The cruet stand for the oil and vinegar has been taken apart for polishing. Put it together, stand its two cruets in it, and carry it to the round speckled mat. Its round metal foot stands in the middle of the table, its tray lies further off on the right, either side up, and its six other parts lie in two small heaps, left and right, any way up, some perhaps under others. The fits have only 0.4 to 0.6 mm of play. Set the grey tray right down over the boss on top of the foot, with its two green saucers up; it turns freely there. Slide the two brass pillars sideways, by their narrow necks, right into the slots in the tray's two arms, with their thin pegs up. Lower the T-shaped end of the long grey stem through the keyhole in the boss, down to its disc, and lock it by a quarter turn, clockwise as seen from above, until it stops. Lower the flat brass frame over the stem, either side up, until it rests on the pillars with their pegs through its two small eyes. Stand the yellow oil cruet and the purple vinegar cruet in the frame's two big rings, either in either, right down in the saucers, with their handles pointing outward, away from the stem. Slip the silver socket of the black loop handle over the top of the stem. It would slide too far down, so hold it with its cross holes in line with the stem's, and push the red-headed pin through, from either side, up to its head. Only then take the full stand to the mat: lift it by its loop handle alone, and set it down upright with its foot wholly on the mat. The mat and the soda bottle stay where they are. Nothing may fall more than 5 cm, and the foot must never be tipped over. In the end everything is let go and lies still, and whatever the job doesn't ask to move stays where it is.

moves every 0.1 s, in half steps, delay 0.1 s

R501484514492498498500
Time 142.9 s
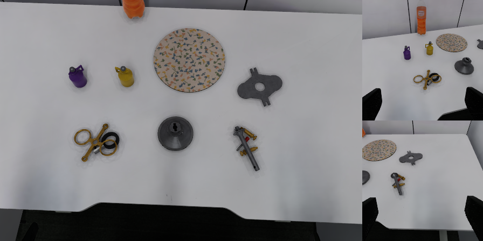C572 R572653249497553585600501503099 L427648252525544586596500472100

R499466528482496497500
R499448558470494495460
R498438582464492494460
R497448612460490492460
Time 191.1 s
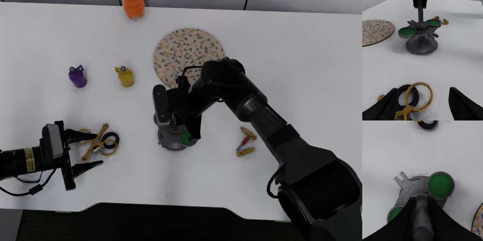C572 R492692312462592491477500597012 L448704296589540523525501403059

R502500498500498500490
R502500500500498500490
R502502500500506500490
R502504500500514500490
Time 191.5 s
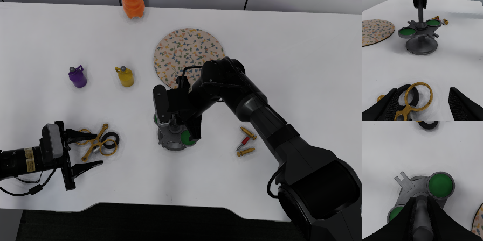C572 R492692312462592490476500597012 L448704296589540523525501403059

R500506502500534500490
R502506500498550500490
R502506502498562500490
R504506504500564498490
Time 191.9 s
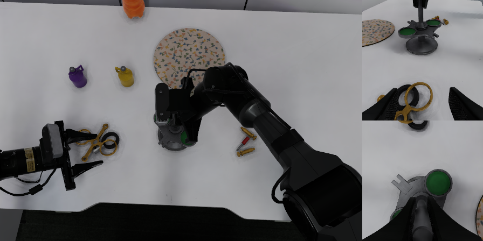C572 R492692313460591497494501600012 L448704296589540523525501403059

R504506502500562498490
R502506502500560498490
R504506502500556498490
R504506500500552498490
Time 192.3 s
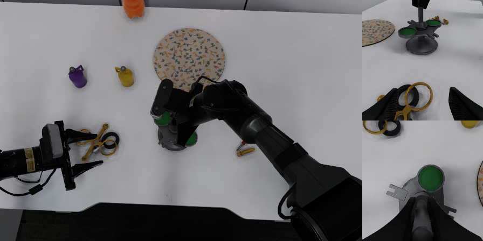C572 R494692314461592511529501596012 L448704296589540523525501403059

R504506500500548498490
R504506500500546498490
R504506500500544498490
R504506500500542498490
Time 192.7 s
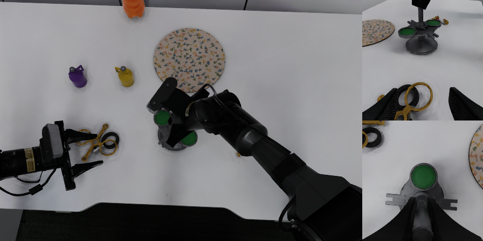C572 R495692314466592520554502584012 L448704296589540523525501403059

R504506498500542498490
R504506498500540498490
R504506498502540498490
R504506498502538498490
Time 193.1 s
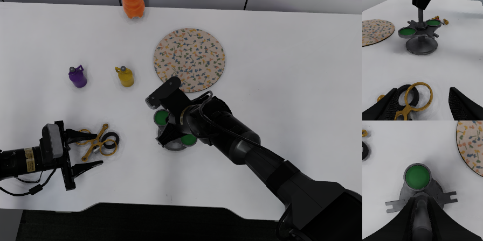C572 R496692315472592527573502569012 L448704296589540523525501403059

R504506498500538498490
R504506498500538500490
R504504498500536498490
R502506498500534498490
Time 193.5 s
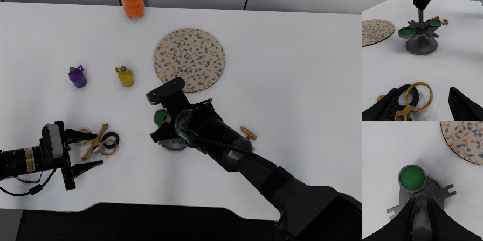C572 R497692314478592533586502551012 L448704296589540523525501403059

R502506498500532496490
R500504498500532498490
R502504498500532498490
R502504498500532498490
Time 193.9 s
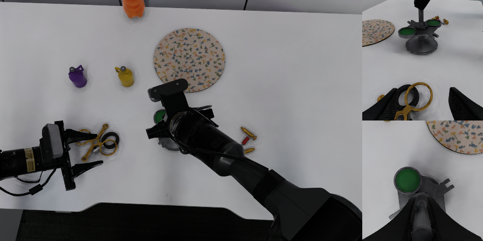C572 R498692314485592536594502534012 L448704296589540523525501403059

R500504498500532498490
R500504498500532496490
R500504498500530496490
R500504498500530498490
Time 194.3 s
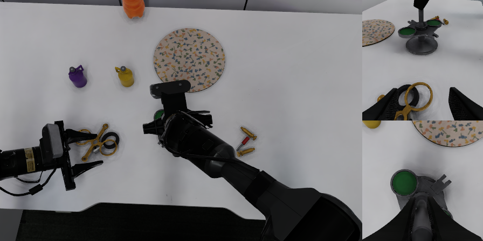C572 R498692314492592538599502517011 L448704296589540523525501403059

R500504500500522498490
R500504500502514498490
R498504500502506498490
R498504500
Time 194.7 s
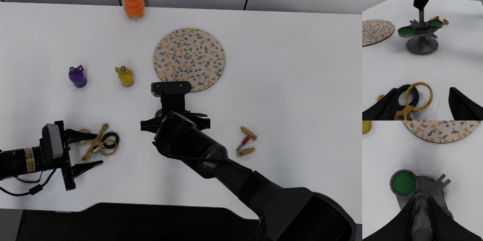C572 R499692313496592538600501507011 L448704296589540523525501403059

R500504500
R498504500
R500504500
hold
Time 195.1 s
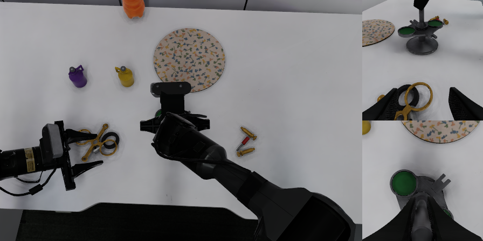C572 R499692313497592539600501506012 L448704296589540523525501403059

hold
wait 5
R500502500
R500502500500500500524
R500502500500500500524
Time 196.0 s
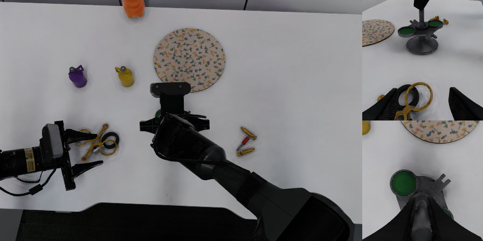C572 R499692313497592539600500505014 L448704296589540523525501403059

R500500500500500500517
R500488502
R500486502
R498486502
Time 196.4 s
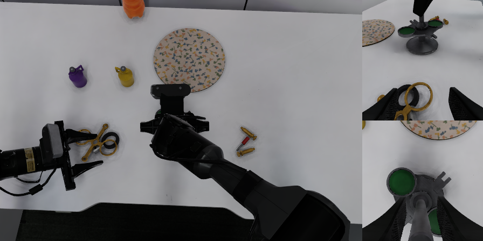C572 R499694313499593538600500504034 L448704296589540523525501403059

R498486502
R498488502
R500492502
R500472490
R499450478
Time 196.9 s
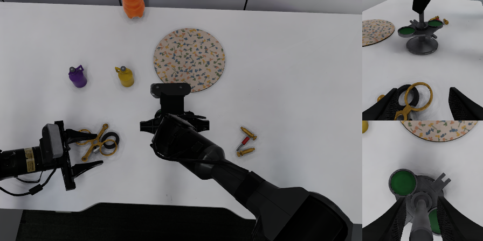C572 R499693313498592539600500505034 L448704296589540523525501403059

R500432466
R496424458
R502420466496504504500
R511420475494510506500
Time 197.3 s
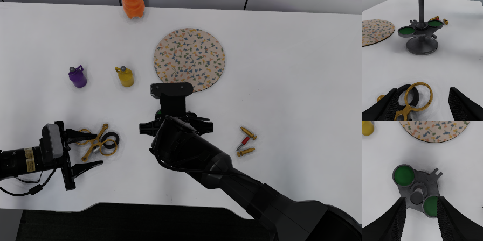C572 R500682308499592539600500505034 L448704296589540523525501403059

R552448494478528511483
R588474506465546518483
R611508509453556522492
R612530505447558526500
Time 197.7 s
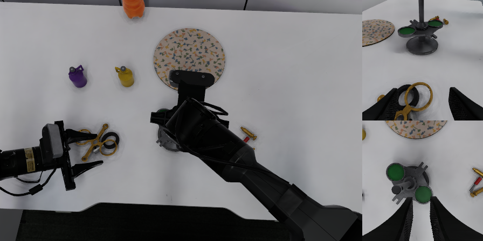C572 R510674307499596528599505487018 L448704296589540523525501403059

R596548496445556530500
R584560490445556534500
R575574483446558538500
R569584479448558538500
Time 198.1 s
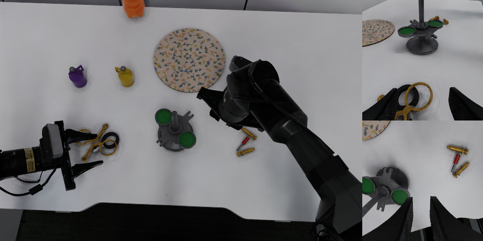C572 R528680307487599503587513452018 L448704296589540523525501403059

R563590477450560540500
R557592479454562540500
R549592480462562536500
R543592480467560529500
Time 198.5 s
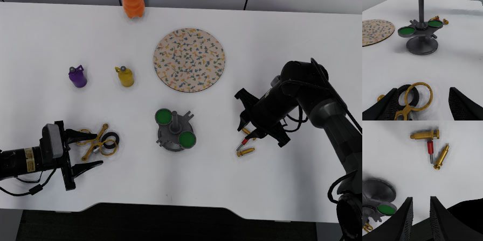C572 R540694301464592484562510422018 L448704296589540523525501403059

R531580481475548521500
R521570479479536513500
R507544488486522509500
R500524494492512504500
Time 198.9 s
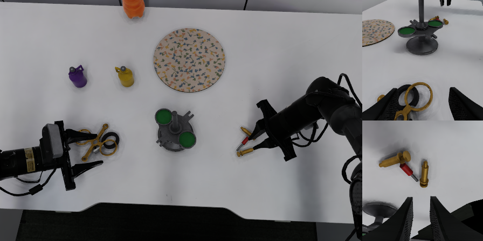C572 R546706297451586483539504408018 L448704296589540523525501403059

R496512498496506502500
R496510498
R496510498
R496510498
R496510498
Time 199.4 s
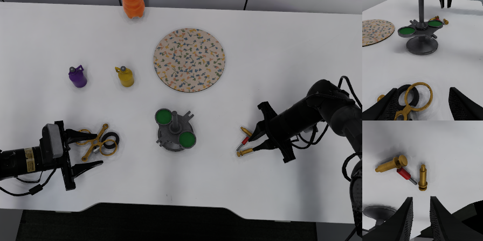C572 R546707297450585483537503407018 L448704296589540523525501403059

R498506498
R498504498
hold
hold
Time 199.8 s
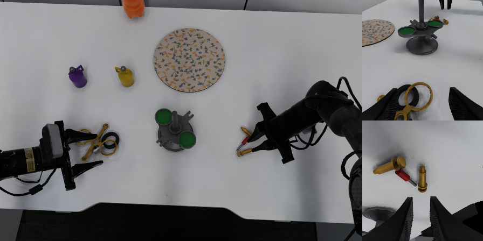C572 R546708296449584483536503407018 L448704296589540523525501403059

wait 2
R496524498
R492546494
R490556494
R488552497
R490538498
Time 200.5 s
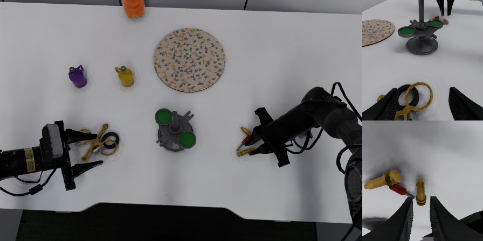C572 R545715295449584483534501406018 L448704296589540523525501403059

R492528500
R494516500
R494506498
R496506498502498500483
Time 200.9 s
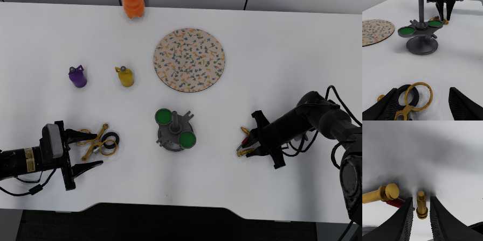C572 R544719295449584483534502406018 L448704296589540523525501403059

R498506498502498500483
R498506500502498498492
R498506500502498498492
R498504500500498498492
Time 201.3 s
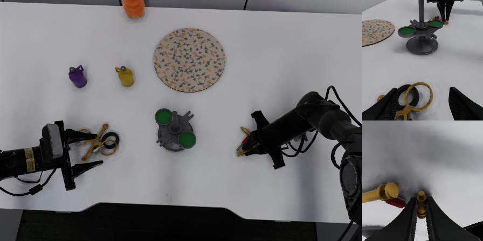C572 R544719295449584483534502406009 L448704296589540523525501403059

R498486498
R498468498
R502450498
R504430498
R502442500
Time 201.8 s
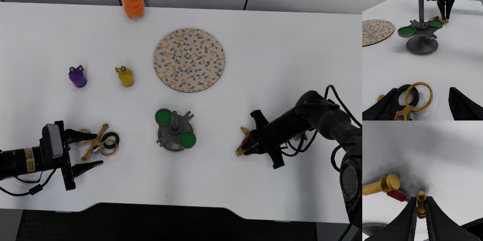C572 R543716295449585483534502406009 L448704296589540523525501403059

R502462502
R502476504
R502480506
R502480506
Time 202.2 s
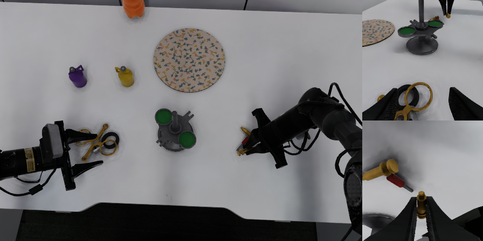C572 R543713294449584483534501406009 L448704296589540523525501403059

R502480506
R502484504
R502490502
R502496502
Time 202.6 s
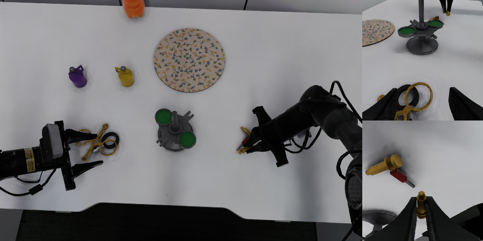C572 R543711295449584483535502406009 L448704296589540523525501403059

hold
hold
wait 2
R492472502510496502492
R484446507520492503492
